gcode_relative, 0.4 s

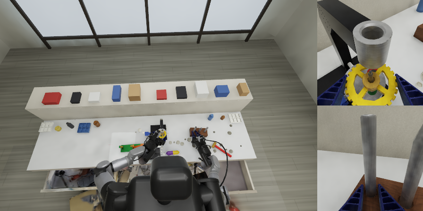R 462 -308 54, 96 25 -13, 26 -97 0, 24. L 442 -27 95, 70 -57 -43, -63 -78 0, 76. Camera 31 19 1317, 49 -2 -87, -5 -100 0

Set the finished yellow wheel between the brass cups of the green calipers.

T1 G91 G1 X0.0 Y0.0 Z0.0 A0.0 B0.0 C0.0 S23.6
T2 G91 G1 X-30.9 Y25.3 Z12.5 A-0.1 B0.2 C0.2 S34.5
